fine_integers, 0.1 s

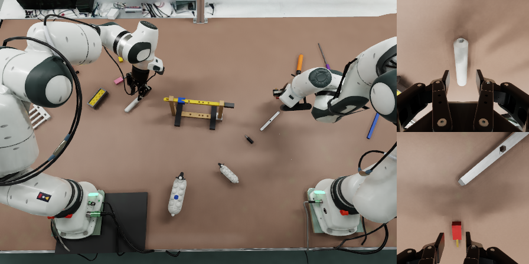R 471 -374 48, 34 2 -94, -7 100 0, 34. L 470 323 52, -38 32 -87, -65 -76 1, 44. Camera -85 30 1055, 34 0 -94, -1 -100 0
47059,-37367,4766,-920,27938,188,3395,46964,32347,5209,-26956,10082,7292,4401

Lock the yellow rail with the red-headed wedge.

47507,-37342,2558,-967,27989,102,3407,46958,32338,5223,-26949,10099,7298,4391
